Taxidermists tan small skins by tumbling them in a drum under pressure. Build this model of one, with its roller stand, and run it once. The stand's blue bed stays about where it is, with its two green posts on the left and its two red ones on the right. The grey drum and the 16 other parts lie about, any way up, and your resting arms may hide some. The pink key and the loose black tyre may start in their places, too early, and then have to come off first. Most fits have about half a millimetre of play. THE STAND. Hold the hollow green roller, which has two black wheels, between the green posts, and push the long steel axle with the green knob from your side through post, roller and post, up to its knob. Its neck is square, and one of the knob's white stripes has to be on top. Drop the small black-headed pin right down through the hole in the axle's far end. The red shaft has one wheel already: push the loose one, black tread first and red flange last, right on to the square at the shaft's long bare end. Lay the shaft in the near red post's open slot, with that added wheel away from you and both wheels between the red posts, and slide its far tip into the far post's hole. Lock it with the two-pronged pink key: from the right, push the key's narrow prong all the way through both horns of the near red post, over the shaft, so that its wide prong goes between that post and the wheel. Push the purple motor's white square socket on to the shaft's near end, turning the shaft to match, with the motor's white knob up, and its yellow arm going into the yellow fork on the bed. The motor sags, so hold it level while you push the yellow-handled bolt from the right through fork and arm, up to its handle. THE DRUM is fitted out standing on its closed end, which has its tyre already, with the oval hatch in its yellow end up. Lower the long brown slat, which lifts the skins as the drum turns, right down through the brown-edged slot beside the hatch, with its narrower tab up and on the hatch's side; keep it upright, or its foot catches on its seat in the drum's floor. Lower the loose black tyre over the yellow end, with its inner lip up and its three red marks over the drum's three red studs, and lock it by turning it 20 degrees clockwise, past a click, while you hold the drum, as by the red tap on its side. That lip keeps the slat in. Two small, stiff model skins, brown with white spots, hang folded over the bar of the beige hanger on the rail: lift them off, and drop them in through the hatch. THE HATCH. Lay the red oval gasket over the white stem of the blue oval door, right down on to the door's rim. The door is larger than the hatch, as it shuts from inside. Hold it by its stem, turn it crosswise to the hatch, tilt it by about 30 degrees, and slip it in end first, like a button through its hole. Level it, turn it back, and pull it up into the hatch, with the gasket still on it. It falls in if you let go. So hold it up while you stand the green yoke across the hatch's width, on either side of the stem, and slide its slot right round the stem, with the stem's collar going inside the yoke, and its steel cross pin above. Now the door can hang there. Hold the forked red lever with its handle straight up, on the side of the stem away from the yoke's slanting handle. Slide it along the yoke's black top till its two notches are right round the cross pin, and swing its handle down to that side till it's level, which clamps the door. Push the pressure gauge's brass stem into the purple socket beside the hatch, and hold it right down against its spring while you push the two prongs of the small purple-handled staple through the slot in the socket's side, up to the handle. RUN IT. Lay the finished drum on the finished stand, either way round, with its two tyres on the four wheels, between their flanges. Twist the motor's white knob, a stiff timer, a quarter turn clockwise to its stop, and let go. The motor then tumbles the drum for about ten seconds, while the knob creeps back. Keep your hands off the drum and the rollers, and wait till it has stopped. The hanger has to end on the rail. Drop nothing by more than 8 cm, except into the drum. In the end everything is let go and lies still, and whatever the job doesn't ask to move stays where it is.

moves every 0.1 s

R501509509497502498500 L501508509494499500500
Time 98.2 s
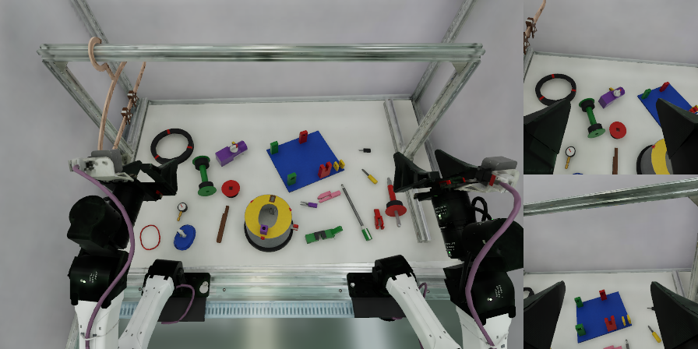C559 R574624343487474596597517518091 L435637349511499599597477489090

R502519518494503496500 L501516519488498500500
R495539533487501493460 L503531537478498500460
R488554545482498490460 L503541550470496500460
R485568551478495488460 L503549556466494501462
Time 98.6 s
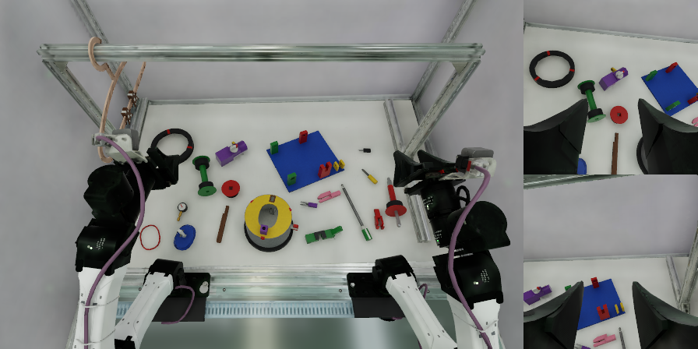C559 R573636352489489599598515513050 L437648361512524596597476494050

R486576551476496487477 L504553556465494501489
R489579542477496486482 L503557550466493501493
R491578535479496486492 L502558545467493501500
R493579527479495486500 L501560538468493502500
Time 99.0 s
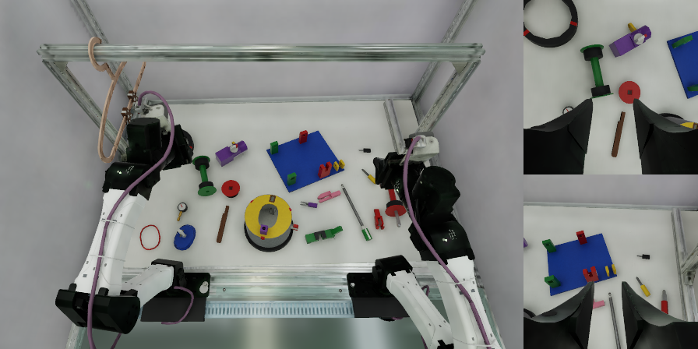C559 R570664365487522597599506512030 L439672379506563578597479509042

R493579522480494487500 L501563534469493502500
R494579514480493487500 L500564528470492503500
R495580508481492487500 L499567524470492504500
R496578499481492488500 L498568518471492505500
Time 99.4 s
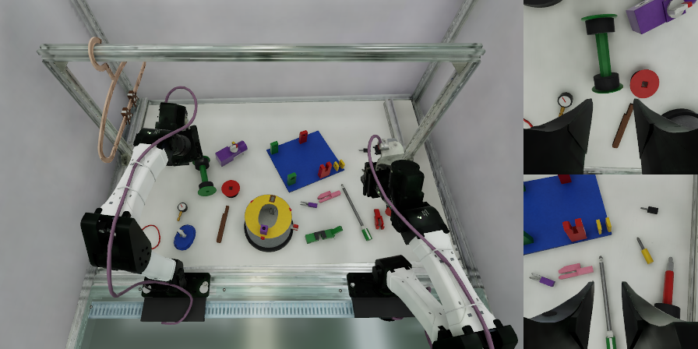C559 R570694368487551585599497516030 L440697388500587550597488520042

R497576494481491489500 L497567514472493505500
R497564492485491491500 L496558512478494504500
R497555492488491492500 L497549512483495504500
R495537499495493495500 L497536508491496503500
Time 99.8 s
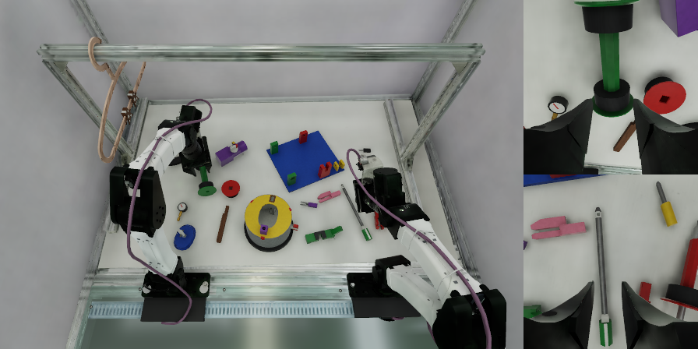C559 R571718363489571569597493523030 L440720391496597524596497526042

R494524507500494497500 L496526506496497503500
R493517511502495499500 L496511505
R494517510501496499500 L496504504502498502500
R495510508502497500500 L496501502
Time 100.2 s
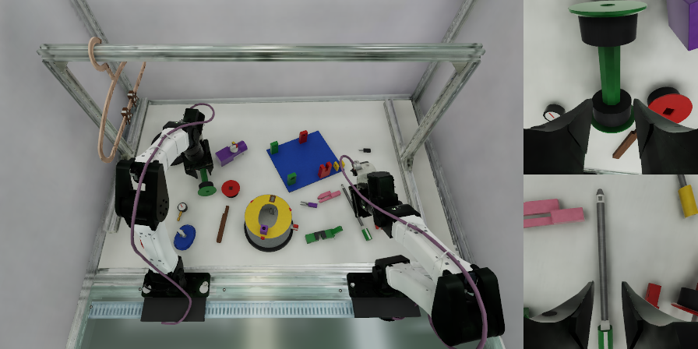C559 R571727362490576564596492525030 L440724392495597523596498527042

R495503508503497500500 L496501501
R495495509505497500500 L496500500
R495494508505497500500 L496500500
R495495507504497500500 L496500500
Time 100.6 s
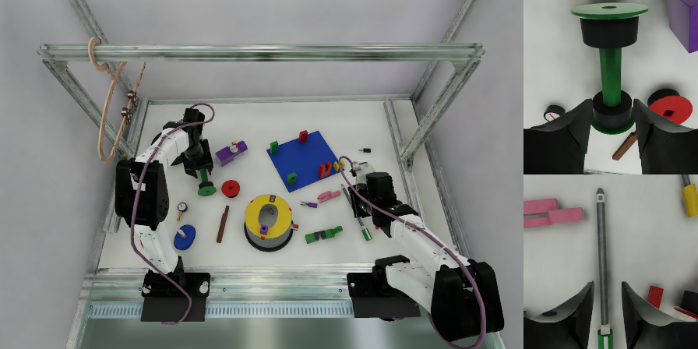C559 R570728363489575565596492525030 L439724392494597523596499528042

R495496506504497500500 L497501500
R496496505503498500500 L498501499
R497498503 L498500499
L499500499
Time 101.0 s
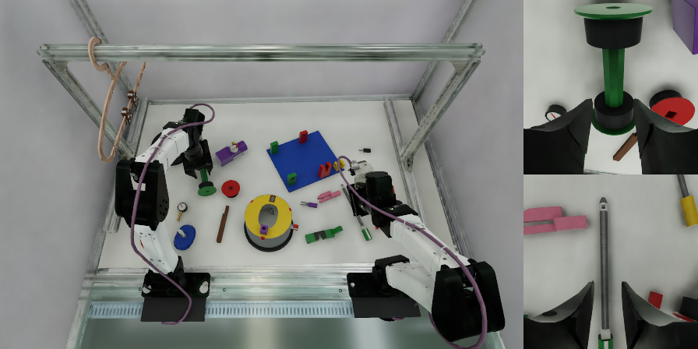C559 R569727365488573567596491527030 L439724392493597523596500528042

hold
hold
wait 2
R499509503498499503500 L499508503
R498515506498499504500 L499514506
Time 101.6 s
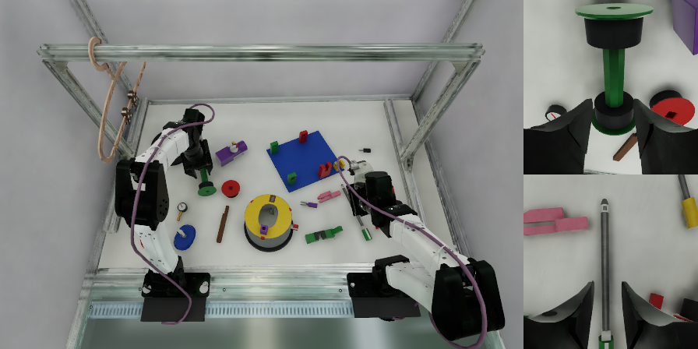C559 R569728365487574566596492528030 L439725392493597523596500528042

R498516507498499505500 L499516507
R499513509500500505500 L500517506
R499506512502501505500 L501515506
R499504514503501504500 L501512506
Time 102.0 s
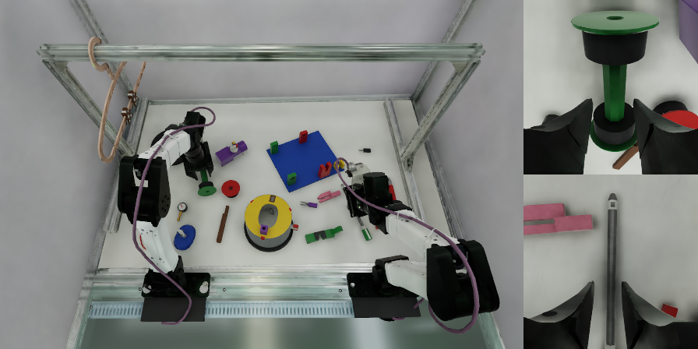C559 R568734366484576563595496530030 L438729393493597522596500529042

R500503510502501503500 L501510506
R501503509502501502500 L500509505
R501503508502501502500 L500509504
R502505508 L500510503
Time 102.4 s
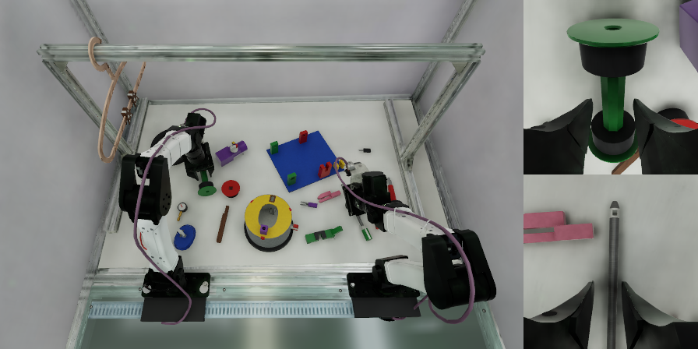C559 R567736368482575563595497530030 L438732394493597523596500529042

R502506507 L500511503
R503503507 L500509502
R503500506 L500506503
R503498505 L500503502
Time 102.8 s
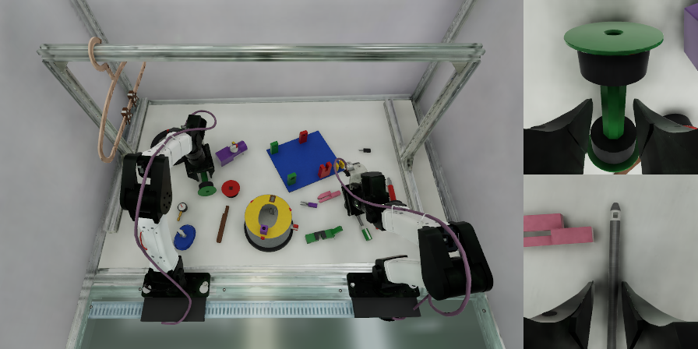C559 R567737369482575564595497530030 L438734394493597523596500529042

R503498504 L500502502
R503499502 L501502501
R503500501 L501502501
R503500501 L501502501
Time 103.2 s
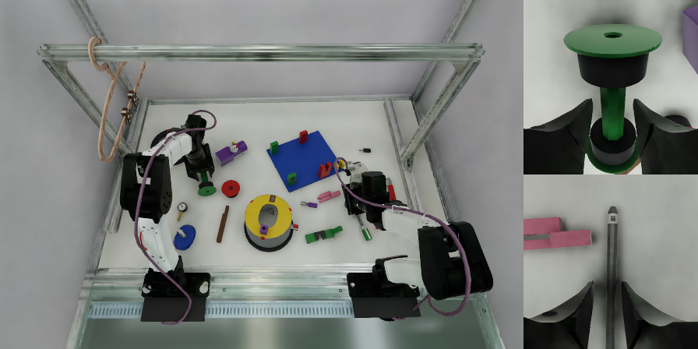C559 R567737369482574564595497530030 L438734395493597523596500529042

R502500501
hold
hold
hold
hold
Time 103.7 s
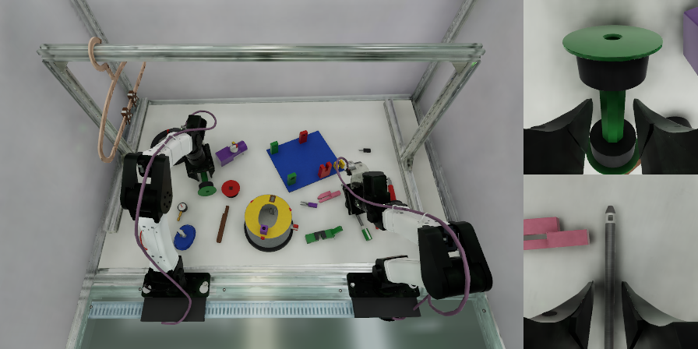C559 R567737369482574564596498529030 L438734395493597523596500529042

R500499500500500500470 L500499500500501501466
R500499500500500500470 L500499500500501501466
R500499500500500500481 L500499499500501501476
R500499500500500500491 L500499500500500501488
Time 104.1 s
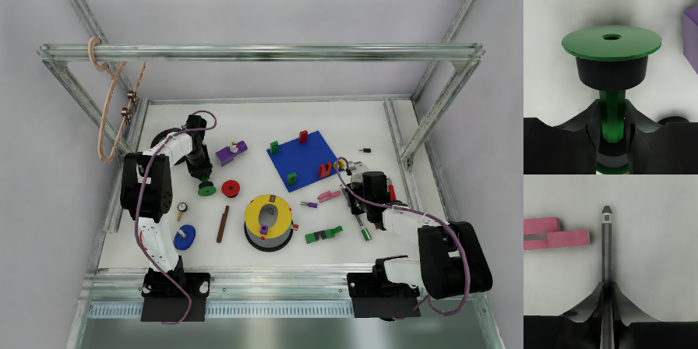C559 R567737369482574564596498529010 L438734395493597523596500529022

R500499500500501500491 L500499500500500501488
R500499500500501500491 L500499500500500501488
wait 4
L499489494498500500490
L499479488495500500490
R502496492496500500491 L497468477496500500490
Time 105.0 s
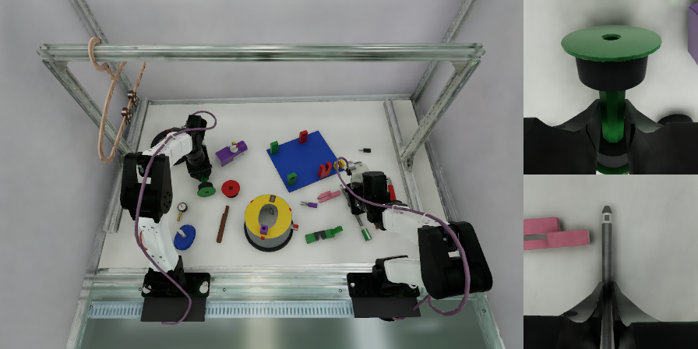C559 R567737369482574564596498529010 L438734393492598520596502529022

R502493484491500499491 L497458468
R503482483491501499491 L502453470504499498490
R503473488492503498491 L507451472508497496490
R492463490495504497491 L524457486511495493490
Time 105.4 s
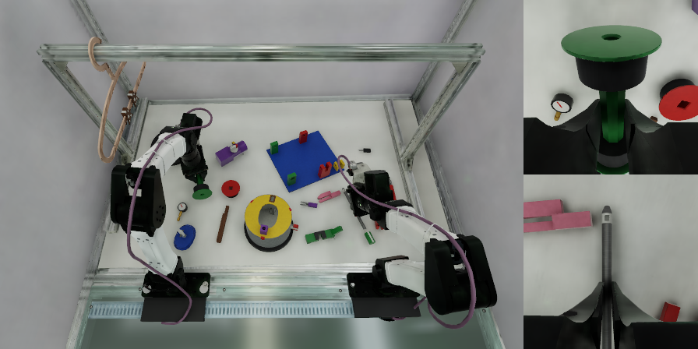C559 R568733365484579559596499528010 L437722386492597523596501529022

R481458489496504496491 L541464500513493489490
R464451483499501497491 L563467514515492485490
R456445479501500498491 L577466524517491481490
R452447485505500501491 L587459531520491477490
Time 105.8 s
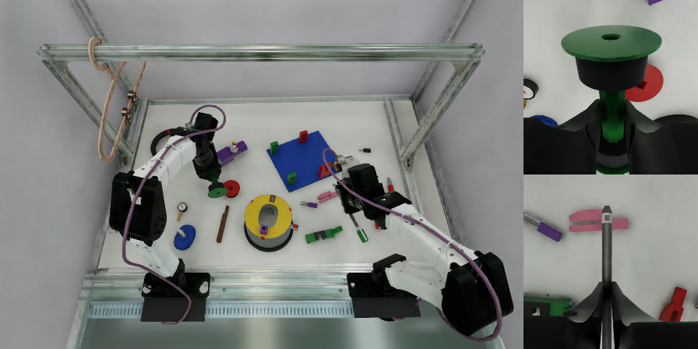C559 R558720362483579559595497532010 L450718385497596529595494531022

R450451495509500504491 L593453538521491474490
R449470509510500507491 L596454536519491472490
R446485521511500508491 L598458532515493471490
R447507530509501507491 L596466527511494473490
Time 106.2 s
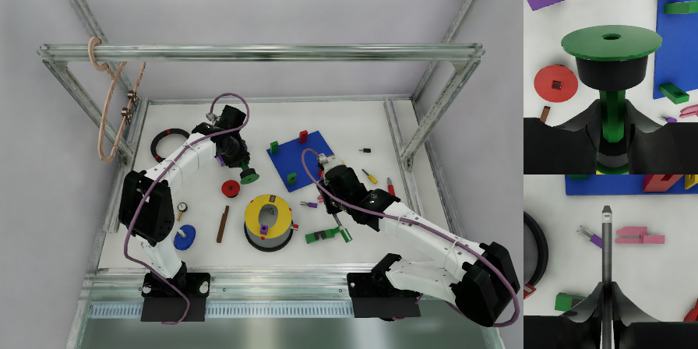C559 R540712360476575562593499538010 L480707393513588545590470533022

R446519536509501508491 L593470524509496474490
R455523533508501506491 L579480528507497478490
R465525527506500504491 L566488533506498482490
R477520519504500502491 L551499538505499486490
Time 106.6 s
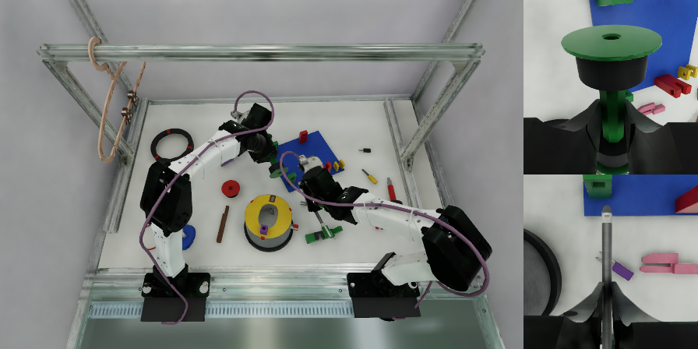C559 R529723366475574562592499539010 L501708399523584548585458532022

R486516515502500500491 L542507540505499489490
R491507511 L531510529504500491490
R493501509 L523510519503500492490
R493496508504500502491 L516498513503500492490
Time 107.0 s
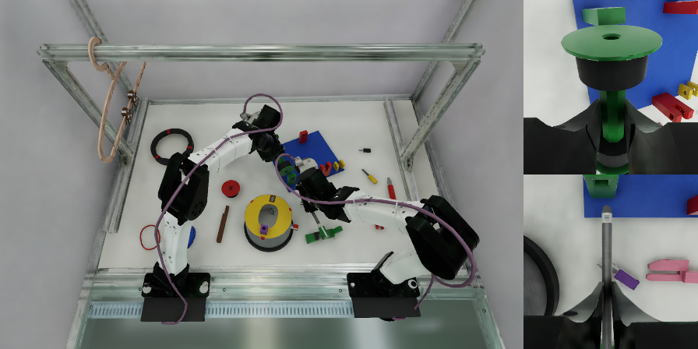C559 R528727367476576560592498539010 L506717405523585547585459534022

R493494509504500502491 L514487511505500491490
R494495508504500502491 L514484509505500491490
R494495507503500501491 L514484508504501491490
R495495507503500501491 L512486507503501492490
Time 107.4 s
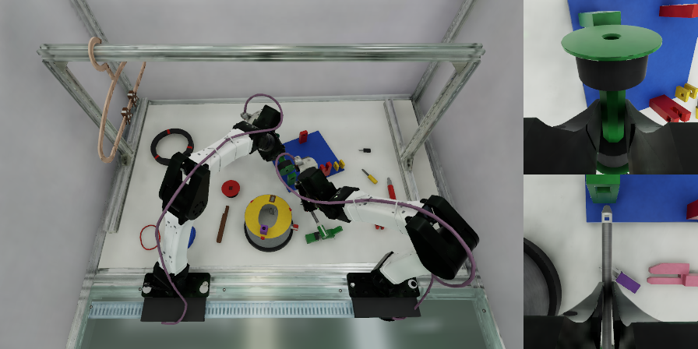C559 R527727368475575562592499539010 L507717406524584548584457533022

R496496505 L511486507503501492490
R496496504 L511487506503501493490
R497495504 L509488504503500495490
R497496503 L506490503502500497490
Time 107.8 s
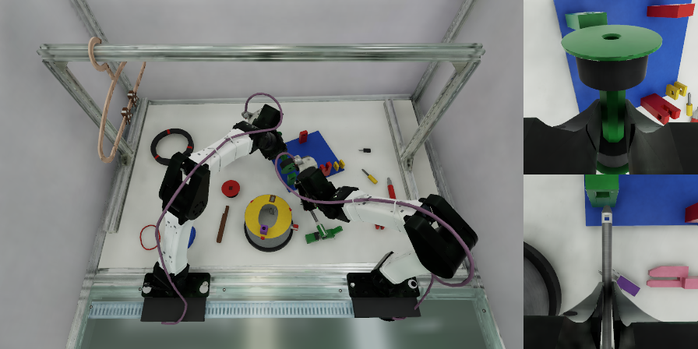C559 R527726369475574563592499538010 L509716408528582550582453532022

R497497502 L503492502
R498499500 L501493502
L500494502
L500494501
